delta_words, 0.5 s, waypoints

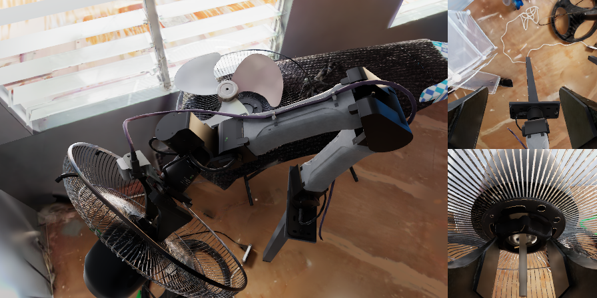R -140 570 171, -65 35 -68, -54 41 73, 57. L -179 450 -317, -43 90 9, 19 0 98, 87. Camera 756, 0 85 52, 100 0 0

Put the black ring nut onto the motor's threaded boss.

R down 1 away 1 tipnear 3 cw 1 tipright 3 close 22 L right 0
